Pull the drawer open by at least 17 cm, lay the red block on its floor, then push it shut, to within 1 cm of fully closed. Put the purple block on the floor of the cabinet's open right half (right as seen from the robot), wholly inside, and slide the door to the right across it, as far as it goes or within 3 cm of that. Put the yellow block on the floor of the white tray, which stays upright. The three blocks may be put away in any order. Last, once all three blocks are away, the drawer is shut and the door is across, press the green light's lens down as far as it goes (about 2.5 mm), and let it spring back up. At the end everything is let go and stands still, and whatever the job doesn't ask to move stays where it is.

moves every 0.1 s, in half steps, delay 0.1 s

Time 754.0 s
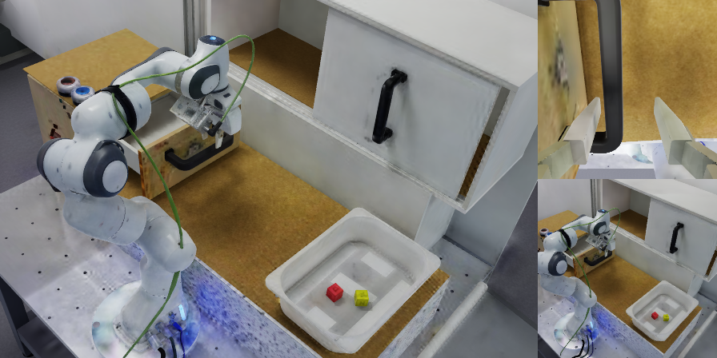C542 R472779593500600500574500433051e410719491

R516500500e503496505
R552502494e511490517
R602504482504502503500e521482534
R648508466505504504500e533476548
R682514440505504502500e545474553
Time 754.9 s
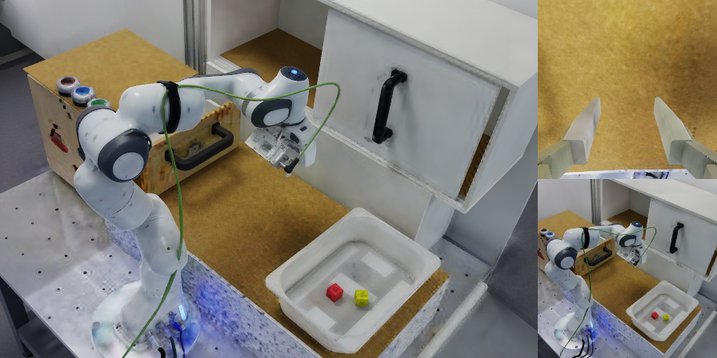C542 R534787562499600505569504428051e427711505

R650554284496506497500e577490519
R616554277495506498500e573494508
R579550289495506498500e564498499
R549542320496504500500e552500494
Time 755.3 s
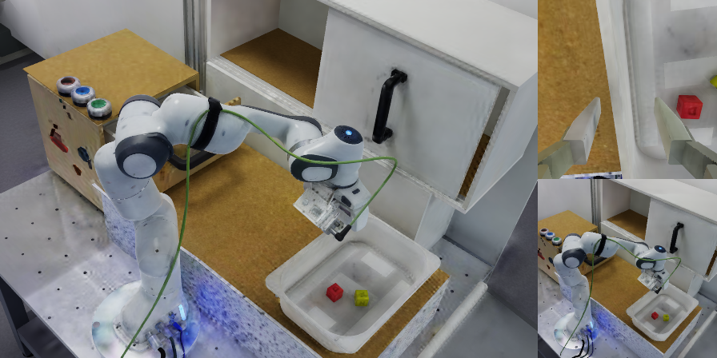C542 R560799515500600502565501424051e441710508

R524532363496502500500e536502491
R511518421e522502495
R503504477e506500499
hold
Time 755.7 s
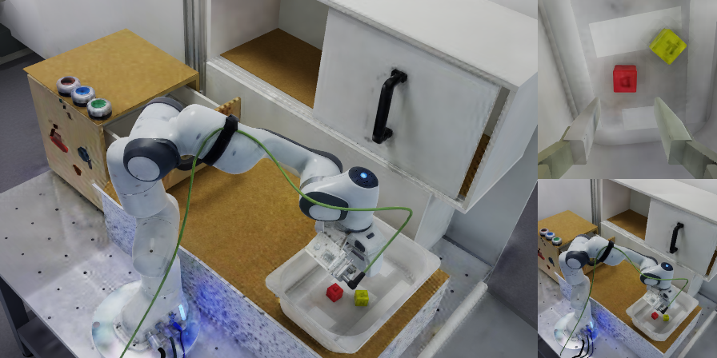C542 R563804495500600500564500423051e448710507

R500496504
hold
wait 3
R497518499500500500506
R497536499500500500506
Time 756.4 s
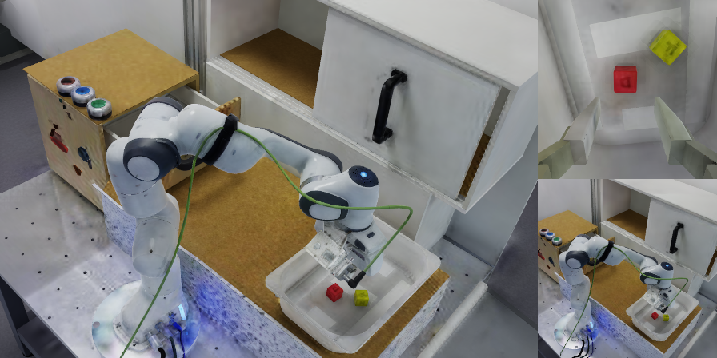C542 R563804496500600500564500424054e448710507

R499546498
R502538499
R502524499
R502512499
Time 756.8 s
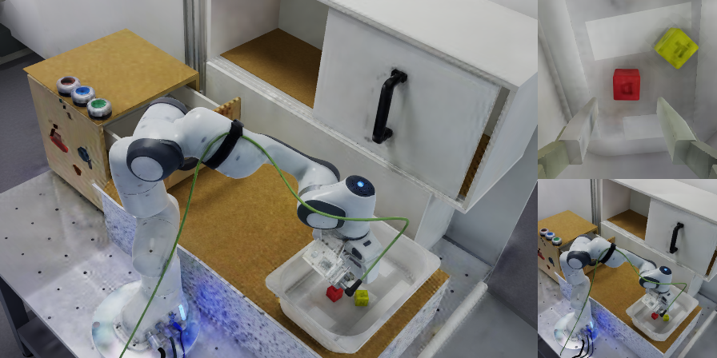C542 R562812496500600500564500424057e450710507

R502514499
R502516499
R500520500
R502518499
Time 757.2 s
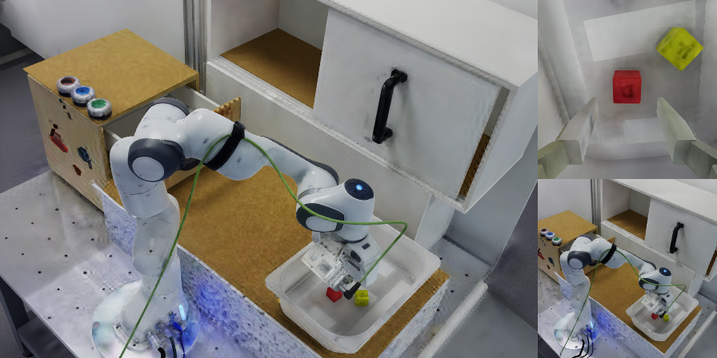C542 R562815496500600500564500424057e450710507

R502516499
R502514499
R503510501
R503504501
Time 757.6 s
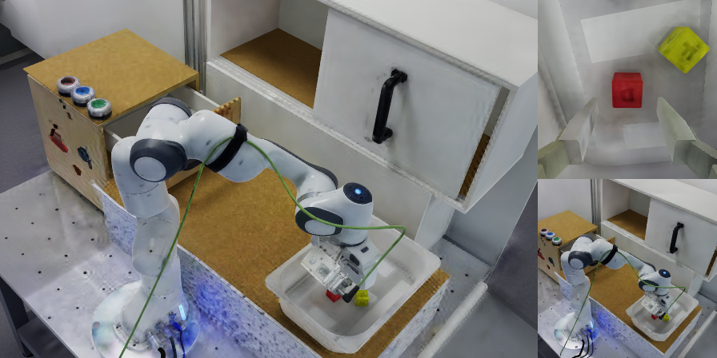C542 R562817496500600500564500424057e451710507

hold
hold
R503516501
R503532501
R502542499
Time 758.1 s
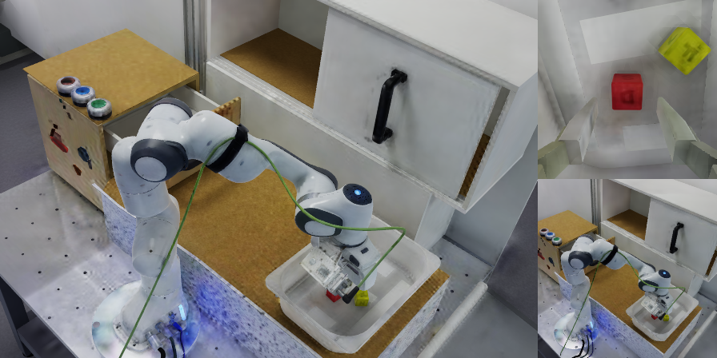C542 R562820496500600500564500424057e453710507

R502540499
R502520499500500500460
R502506499500500500460
R502498499500500500460
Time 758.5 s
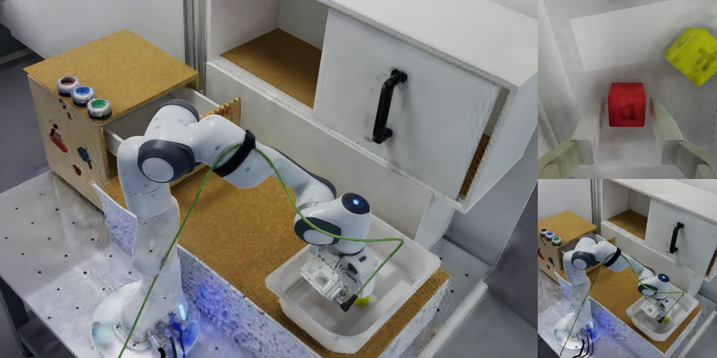C542 R562825496500600500564500424032e455711507

R500498500500500500469
R498500501500500500469
R500500500500500500469
R498456501
R499410503
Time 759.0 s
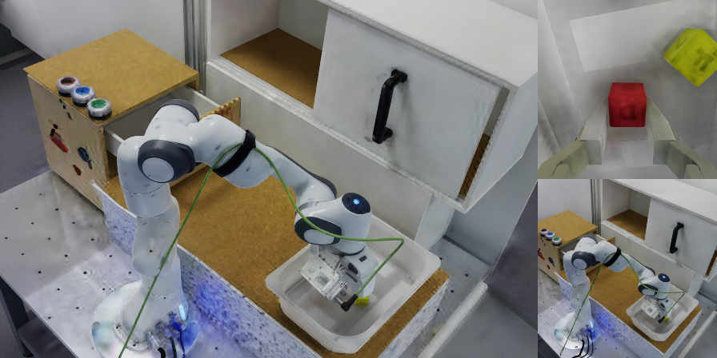C542 R562823496500600500564500423032e452710507

R484382516
R473396529
R463422544
R460422547
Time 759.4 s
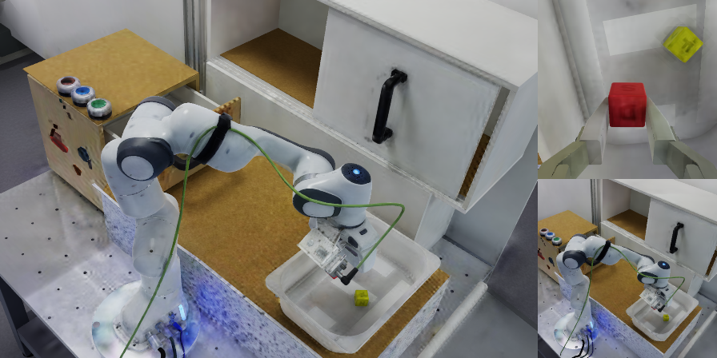C542 R557801501500600500565500424032e442710507

R472452527
R490486506
R505514493
R508508498
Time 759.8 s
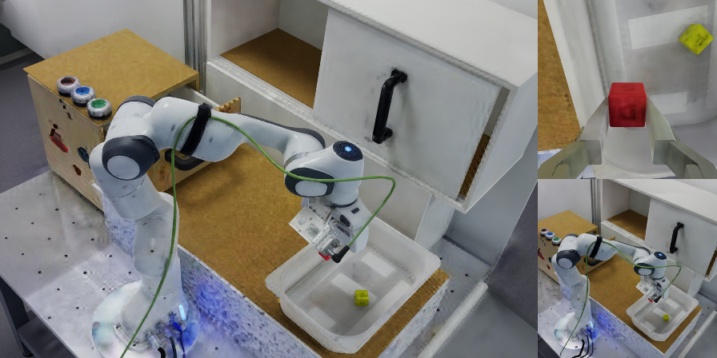C542 R554795504499600500564500423032e435710508

R503496501
hold
hold
hold
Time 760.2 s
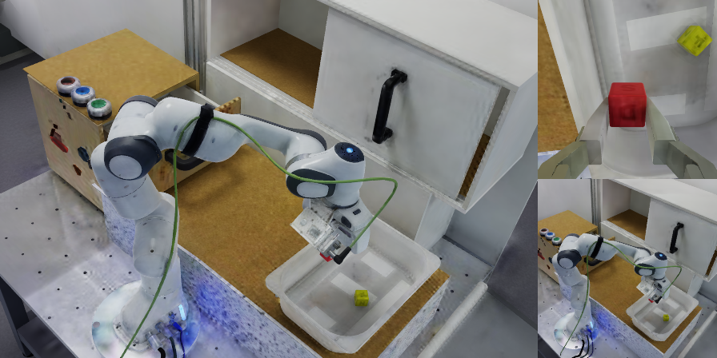C542 R554795505500600500564500424032e436710508

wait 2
R501498511500498500490e500500500
R505490545500488500490e500500500
R505478596500476500490e503500501
R500466644500466500490e504500503
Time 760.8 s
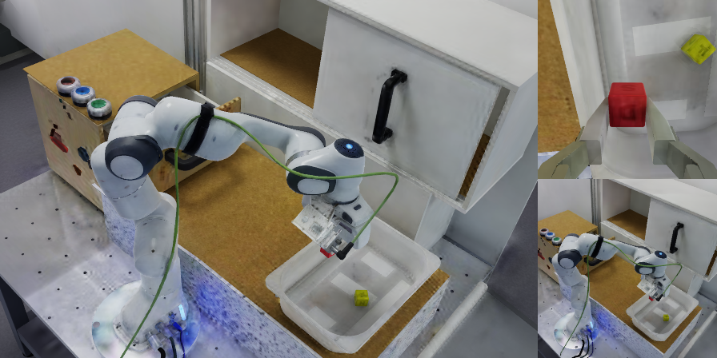C542 R555793514500600500571499430032e436710508

R486460677500456500490e506500503
R464454703500448500490e506500503
R435450724500444500490e506500503
R402446735501438502490e507500505
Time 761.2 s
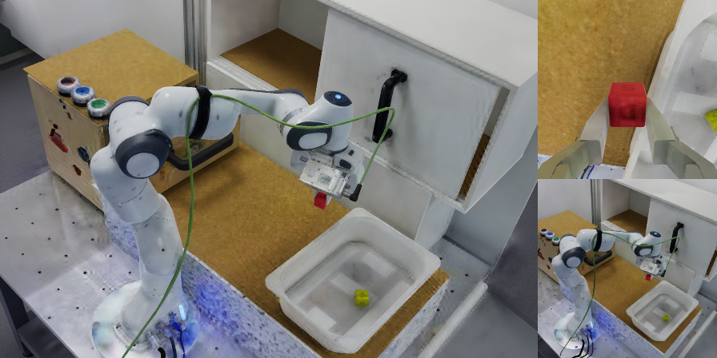C542 R547783557502600499593498462032e437710508

R364444733499434503490e507500505
R330444718499432503490e506500506
R300444696498432501490e502500503
R275446664499432503490e499500503
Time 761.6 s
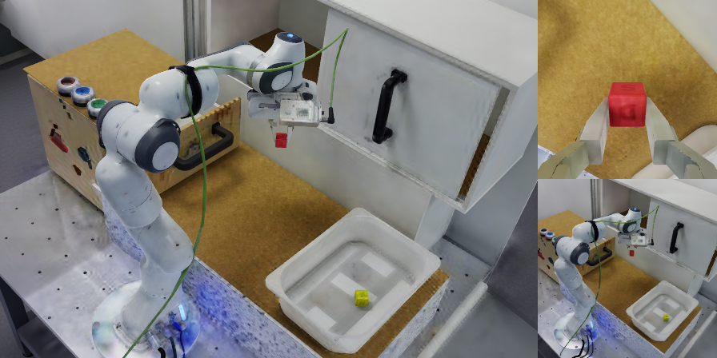C542 R511772604502600500599498514032e437710509

R267450627499436503490e499500503
R269454592499440503490e497500502
R285460558499444503490e498500501
R307466532499452503490e498500501
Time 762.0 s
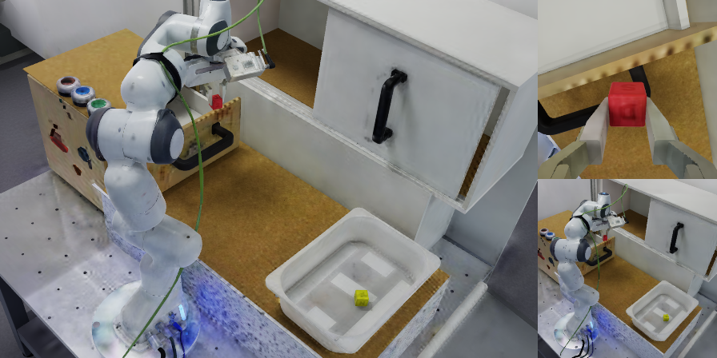C542 R460762625501600501582499558032e436710508

R345472513498462501490e499500503
R386480501498472501490e499500503
R437490498498484501490e501500506
R482498501499494503490e503500505
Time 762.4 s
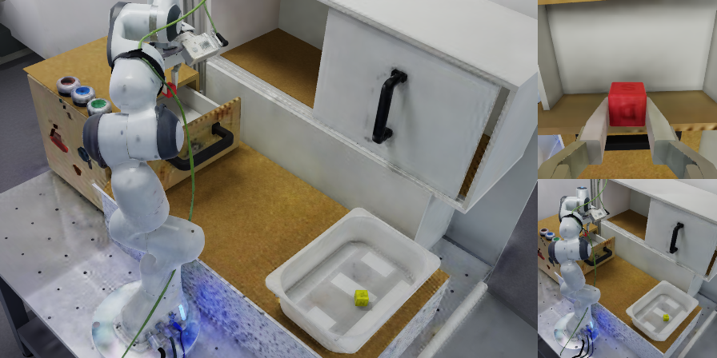C542 R435757626501600501567499574032e435710508

hold
hold
R497498502
R497498502
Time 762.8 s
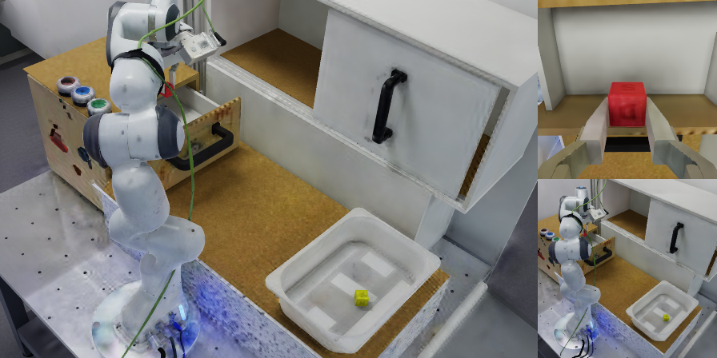C542 R435757626501600500567499574032e435710508

hold
hold
hold
hold
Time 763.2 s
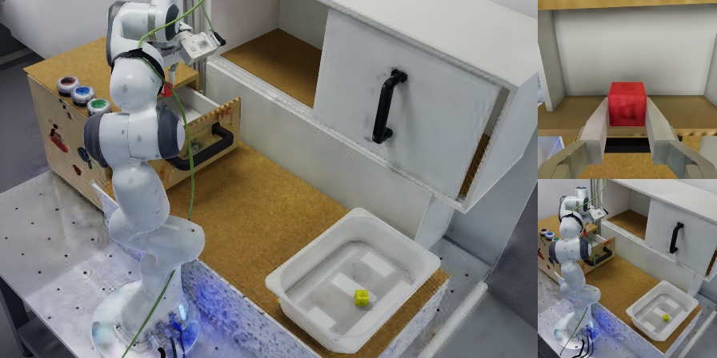C542 R435757626500600500567500575032e436710508

R498524501
R498548501
R497564504
R497560502
